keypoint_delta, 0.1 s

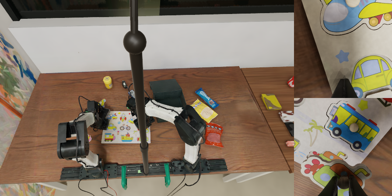R -15 912 418, -2 100 1, 83 1 55, 12. L -262 977 460, 15 95 26, 96 -8 -27, 0. Camera 997, 0 82 57, 100 0 0

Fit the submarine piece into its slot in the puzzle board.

R495520485516501500493500493 L501506495499502492499502491
